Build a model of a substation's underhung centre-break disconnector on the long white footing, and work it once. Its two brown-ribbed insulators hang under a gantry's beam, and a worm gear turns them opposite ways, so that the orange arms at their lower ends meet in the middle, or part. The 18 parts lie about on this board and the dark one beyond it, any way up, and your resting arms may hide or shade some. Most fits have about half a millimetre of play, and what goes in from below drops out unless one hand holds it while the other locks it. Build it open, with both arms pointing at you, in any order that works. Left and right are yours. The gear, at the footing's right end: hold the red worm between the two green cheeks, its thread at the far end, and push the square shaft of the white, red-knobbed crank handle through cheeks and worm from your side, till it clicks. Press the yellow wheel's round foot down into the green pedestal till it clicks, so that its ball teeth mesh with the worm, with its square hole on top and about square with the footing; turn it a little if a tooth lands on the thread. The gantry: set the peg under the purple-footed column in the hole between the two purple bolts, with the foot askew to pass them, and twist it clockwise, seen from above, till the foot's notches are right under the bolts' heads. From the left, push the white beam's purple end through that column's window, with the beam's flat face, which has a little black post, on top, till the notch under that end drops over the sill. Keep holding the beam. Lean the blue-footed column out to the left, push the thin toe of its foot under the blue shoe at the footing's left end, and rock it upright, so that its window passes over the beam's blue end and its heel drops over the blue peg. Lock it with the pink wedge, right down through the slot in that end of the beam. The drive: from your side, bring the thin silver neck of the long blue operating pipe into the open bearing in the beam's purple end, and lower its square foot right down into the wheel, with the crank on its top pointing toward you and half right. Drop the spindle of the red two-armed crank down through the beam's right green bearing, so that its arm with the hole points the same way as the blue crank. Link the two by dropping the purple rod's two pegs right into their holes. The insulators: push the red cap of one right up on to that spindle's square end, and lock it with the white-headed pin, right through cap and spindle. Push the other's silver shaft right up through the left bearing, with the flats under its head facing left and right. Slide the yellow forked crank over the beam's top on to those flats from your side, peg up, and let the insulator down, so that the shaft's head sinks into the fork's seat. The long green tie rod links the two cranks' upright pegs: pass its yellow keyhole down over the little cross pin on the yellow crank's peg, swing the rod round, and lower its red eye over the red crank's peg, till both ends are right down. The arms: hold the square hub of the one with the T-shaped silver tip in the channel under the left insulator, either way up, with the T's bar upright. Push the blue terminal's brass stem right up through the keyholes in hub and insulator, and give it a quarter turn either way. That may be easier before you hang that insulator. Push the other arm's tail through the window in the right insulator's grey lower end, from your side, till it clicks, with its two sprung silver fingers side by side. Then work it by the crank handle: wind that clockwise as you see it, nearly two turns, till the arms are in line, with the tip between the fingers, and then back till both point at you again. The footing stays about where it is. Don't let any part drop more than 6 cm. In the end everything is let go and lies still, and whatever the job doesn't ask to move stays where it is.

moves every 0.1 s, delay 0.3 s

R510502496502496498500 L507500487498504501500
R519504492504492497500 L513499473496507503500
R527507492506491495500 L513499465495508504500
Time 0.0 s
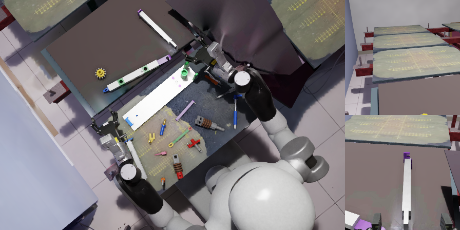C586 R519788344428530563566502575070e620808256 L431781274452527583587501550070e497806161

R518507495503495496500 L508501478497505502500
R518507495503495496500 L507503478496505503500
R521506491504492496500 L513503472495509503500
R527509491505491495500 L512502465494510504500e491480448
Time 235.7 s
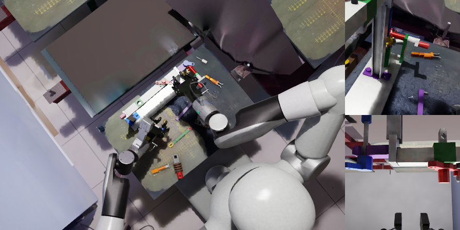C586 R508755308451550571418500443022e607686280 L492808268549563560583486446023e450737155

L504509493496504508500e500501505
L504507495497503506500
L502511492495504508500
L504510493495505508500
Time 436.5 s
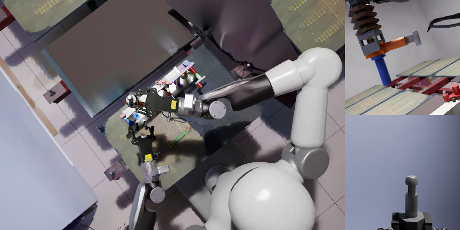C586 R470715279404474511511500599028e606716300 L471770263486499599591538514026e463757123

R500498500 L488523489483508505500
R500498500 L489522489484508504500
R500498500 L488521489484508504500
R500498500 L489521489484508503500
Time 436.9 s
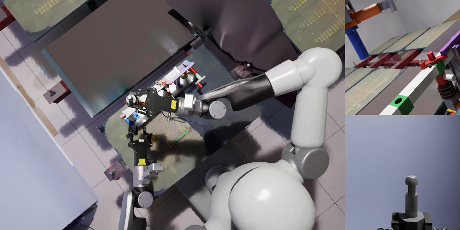C586 R470715279404474511511500599028e606716300 L470780259500523597589545489026e463746119

R500498500 L488520490484508504500
R501498500 L489521491484508504500
L490519492485508503500
L491519492485508503500
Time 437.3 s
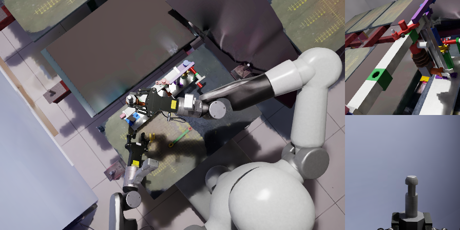C586 R470715279404474511511500599028e606716300 L467789254511546588583545466026e463744119

L492518492485509503500
L493518492485509503500
L493519492485508503500
L494520493485508502500
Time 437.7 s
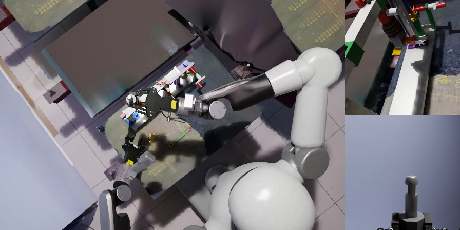C586 R470715279404474511511500599028e606716300 L464798250520567572573539444026e461750124

L494520493485509502500
L495520492485509502500
L495520492484509503500
L498511497491505501500
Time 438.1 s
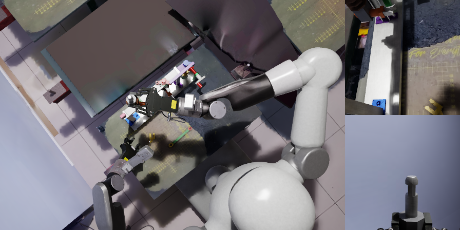C586 R470715279404474511511500599028e606716300 L462807245524582551562527427026e458756133

L499509499493504501500
L497514494490506501500e493491516
L499514495490506501500e492486517
L497506497495502501500
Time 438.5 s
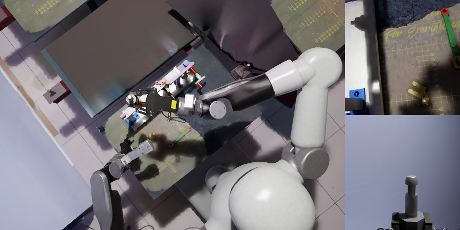C586 R470714279404473511511500599028e606716300 L460812242524591534554517417026e455758142

L498505498496502501500
L498508496494503500500
L499508497494503500500
L498507497495502501500
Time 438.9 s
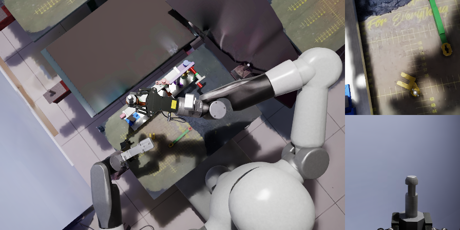C586 R470714279404473511511500599028e606716300 L459816241524594523548509413026e453754147

L499507496495502501500
L499508496495503500500
L500505498496502500500
L500502500
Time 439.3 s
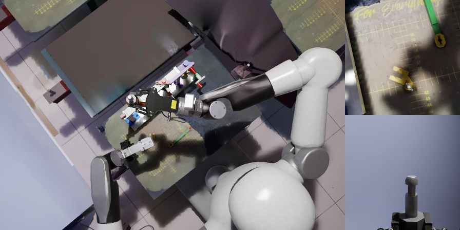C586 R470714279404473511511500599028e606716300 L458819239523596515543503410026e451750151

hold
L501502499
L502502499
L502502499
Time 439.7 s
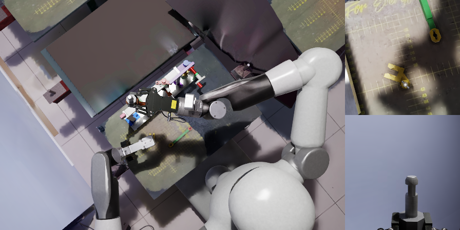C586 R470714279404473511511500599028e606716300 L458819239523597511541501409026e450747153

L501502499
L502502499
L502502499
L502502499
L501502499
L501502499
L501502499
L501502499
L514507505500499498500
L527512511
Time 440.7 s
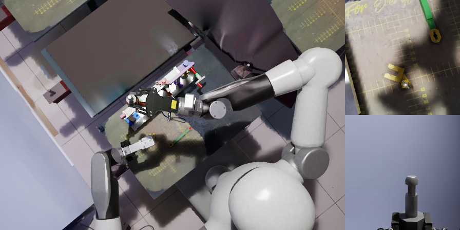C586 R470714279404473511511500599028e606716300 L458819239523597511541501409026e450748154

L528512510
L525513509e499496512
L523513509500500498500e499493513
L519510507
L515508506
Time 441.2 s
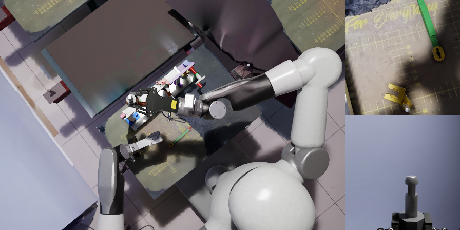C586 R470714279404473511511500599028e606716300 L468824243525596512542501409026e450749157

L510505503
L507508501
L505511500e499494505
L504512500e499492506
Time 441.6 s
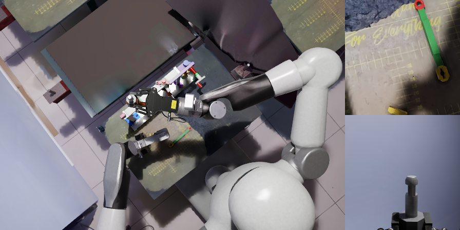C586 R470714279404473511511500599028e606716300 L473826246525596512541501409026e450747161

L499506500
L501505501
L502507501
L503509500
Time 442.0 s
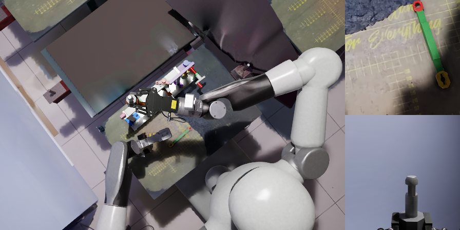C586 R470714279404473511511500599028e606716300 L475830246525596512542500409026e450746162

L502508499
L502506499e500494504
L501505499e499493504
L499502500500499500474
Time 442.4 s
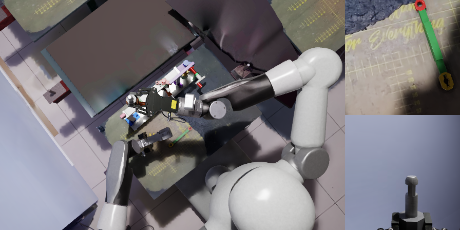C586 R470714279404473511511500599028e606716300 L475831247525596512542501409026e450746163

L500502500500499499474
L500502500499499499485
L500502499499499499489
L501501499500500500489
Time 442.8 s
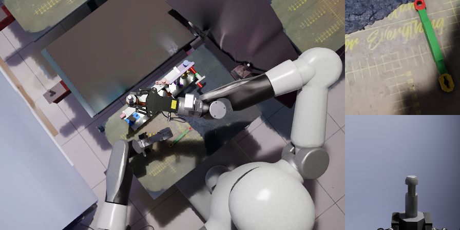C586 R470714279404473511511500599028e606716300 L476832247526596512542501409012e450745164

L500501499500500500489
hold
hold
hold
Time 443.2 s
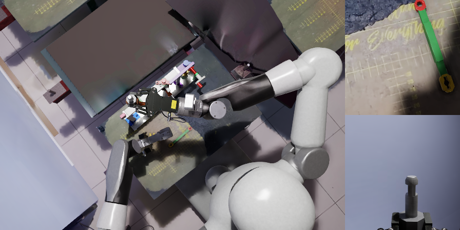C586 R470714279404473511511500599028e606716300 L476832247526596512542500409012e450745164

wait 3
L499488500
L499474500
L489466505504493498490
L478467510507486497490
L470470509508483498490
L470471510508484498490
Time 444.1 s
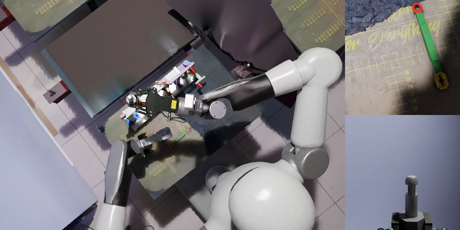C586 R470714279404473511511500599028e606716300 L474825247527595514545500411012e450743161

L470472509508484497490
L470472510508484497490
L470472509508484497490
L470472509508484497490
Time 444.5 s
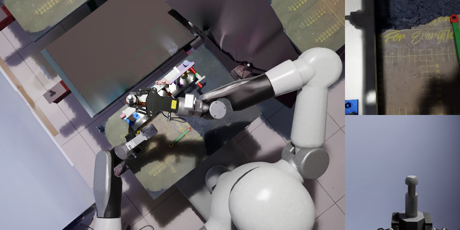C586 R470714279404473511511500599028e606716300 L462814250526592530565507425012e450741153

L470473509507484497490
L471472509507484498490
L483482506505491499490
L495493502502497500490
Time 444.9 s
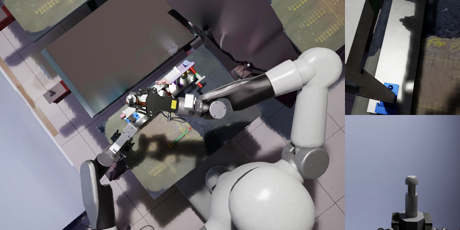C586 R470714279404473511511500599028e606716300 L450804254521587545581510443012e451740147

L501498501
L501498501
L501498501
L501498501
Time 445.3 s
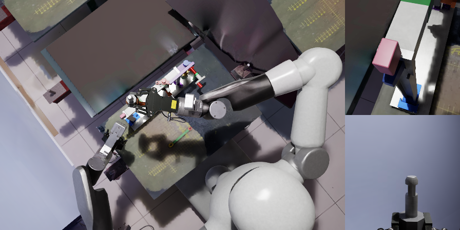C586 R470714279404473511511500599028e606716300 L445799255517585550586512451012e451740145

L501498501
L501498501
hold
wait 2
R506511493500503499490
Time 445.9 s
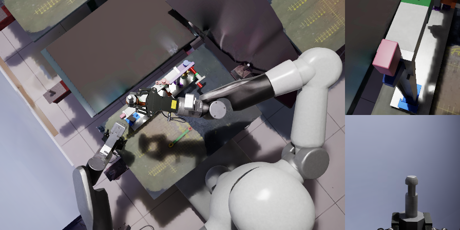C586 R470714279404473511511500599028e606716300 L446799255517585550586512451012e451740145

R513522486500507499490
R513528480500506499490
R510532482499506499490
R509537486499507498490
R507537486499506497490e477518502
R505537488499507498490e476525503
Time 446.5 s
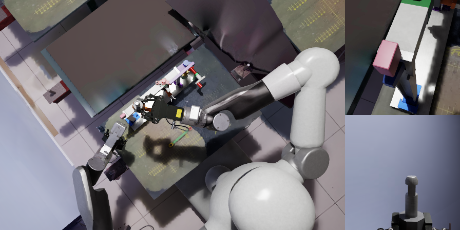C586 R476723275406473522523500597028e602717300 L446799255517585550586512451012e451740145

R505539491499508498490
R503540490499506497490
R502540493499506498490e487563505
R501541496499507498490e501604504
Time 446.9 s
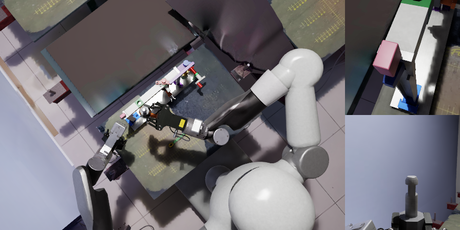C586 R479736272409474534535500594028e594727301 L446799255517585550586512451012e451740145

R502547504495509497490
R501548504495509497490
R499544502497508498490e505572478
R499544502497507498490
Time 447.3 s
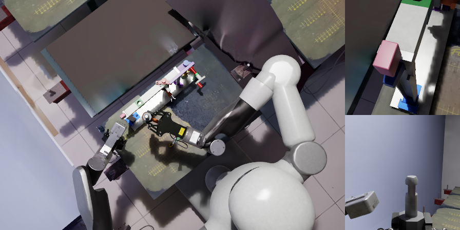C586 R480749270413474542544499590028e590751300 L446799255517585550586512451012e451740145

R498543503497507498490
R496541503498507498490e503542475
R496539504498507498490e504538475
R496540505498507498490
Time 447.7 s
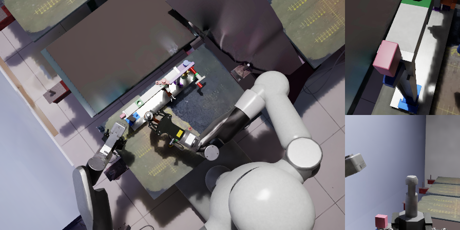C586 R480764271418475552553500585028e591775293 L446799255517585550586512451012e451740145

R494538506499506498490
R494534505499505498490e503527475
R497521502499503499490e507526477
R498521503498503499490
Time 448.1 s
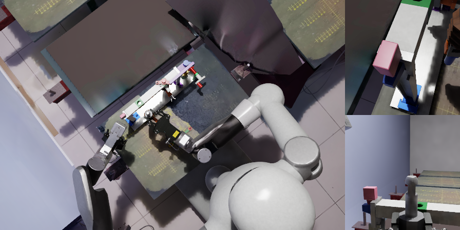C586 R478778275423477560562500579028e592788284 L446799255517585550586512451012e451740145

R496518504499503499490
R495517504e504517480
R496513503500502500490e507519478
R499516503498503499490
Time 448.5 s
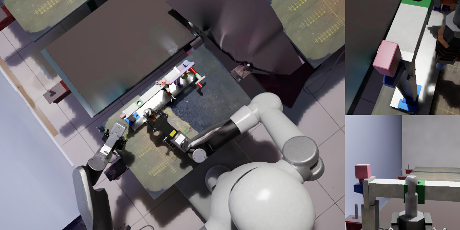C586 R476786277426478564565500576028e593795277 L446799255517585550586512451012e451740145

R498511500
R497508500e505512483
R497508501500501499490e507515479
R500513502498502499490
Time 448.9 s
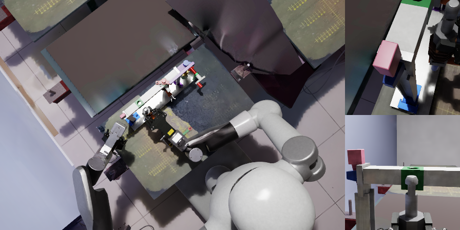C586 R475790278428478566567500574028e594799271 L446799255517585550586512451012e451740145

R499509500
R499504499e502506490
R499501498e502506490
R500503498
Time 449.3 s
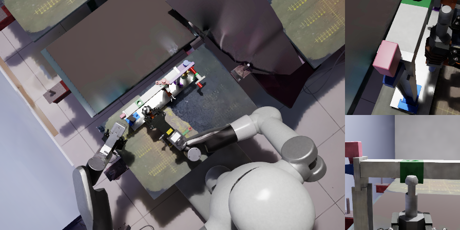C586 R474793280429478567568500573028e595803266 L446799255517585550586512451012e451740145

R500502498
R500501498
R500501498
R500501498
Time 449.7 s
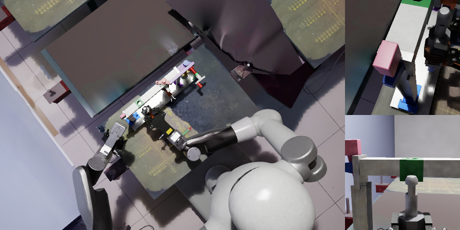C586 R474793279428479566568500573028e596804265 L446799255517585550586512451012e451739146

R500501498
R500501498
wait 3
L502481500498499500490
L503462499495498500490
L503451502494497501490
L503450502493496501490
L505452501491495502490
L505455500489494502490
L505472501490495501490
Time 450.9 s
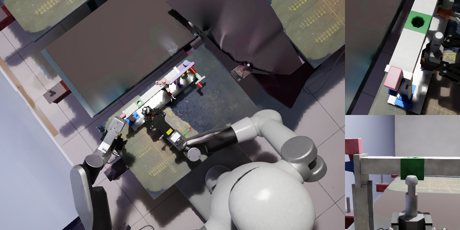C586 R474793279428479566568500573028e596804265 L448782254516589542588505454012e451733150

L504488501490495502490e506468518
L503497498490495501490e508469515
L500497499495497502490
L497499500
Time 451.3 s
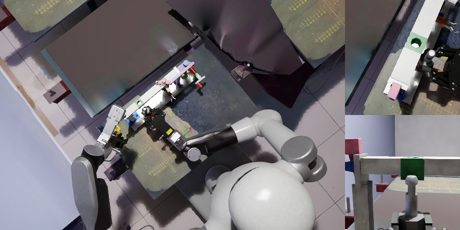C586 R474793279428479566568500573028e596804264 L451771253513595528592499460012e452722158

hold
hold
hold
R497506503500501500490
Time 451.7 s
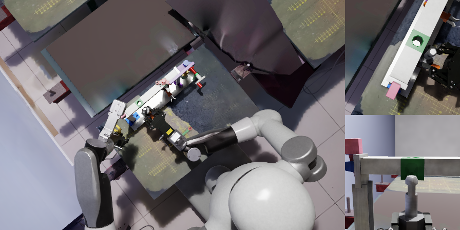C586 R474793279428479566568500573028e595804264 L451770253511596524593499463012e453716161

R496511505
R497509504
R496503506e501505489
R494500507e500506488
R496503509
R498501505
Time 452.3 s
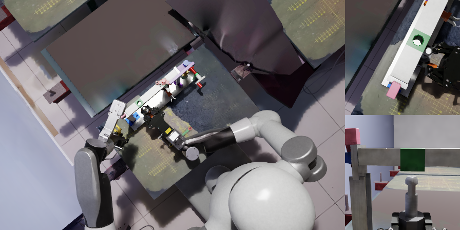C586 R472795280428478566568500574028e595804263 L451770253511596524593499463012e453716161

R497500505
R496500507
R495499508
R496498508e497501496
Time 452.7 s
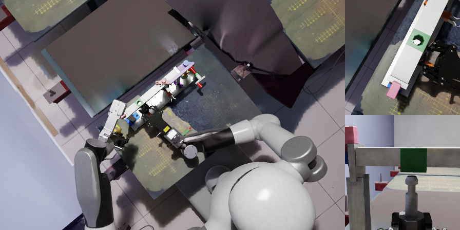C586 R471796282429479567568500573028e594805261 L451770253511596524593499463012e453716161

R497498505e499501496
R500501503
R500501502
hold
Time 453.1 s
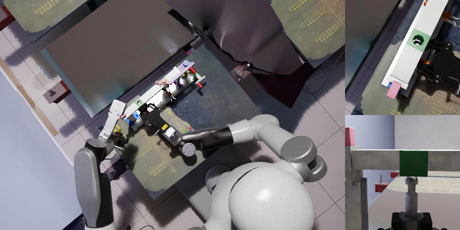C586 R469796284429478567568500573028e594805260 L451770253511596524593499463012e453716161

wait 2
R501500501
R501499501500501499490
R501497501
R501496501
R500495500
R500495501
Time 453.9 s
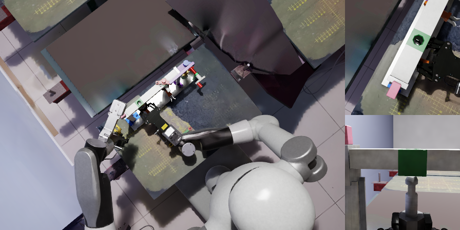C586 R469796285429479567569499572028e593805260 L451770253511596524593499463012e453716161

R500494501
R500493501
R501495501
R501497501
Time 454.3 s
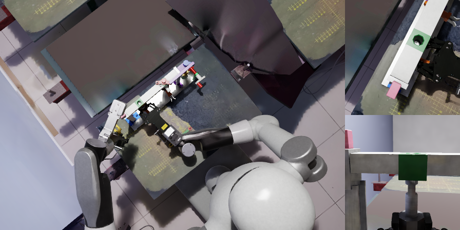C586 R469794285429480567569499572028e593805260 L451770253511596524593499463012e453716161

hold
hold
hold
hold
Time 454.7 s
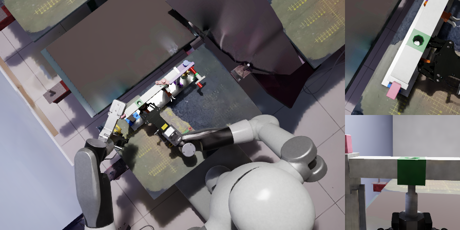C586 R470793285429479568569500572028e593805261 L451770253511596524593499463012e453716161

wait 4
R499493500
R499487500
R500484500499500499490
R500484500
R500483500
R499482501
R499490501
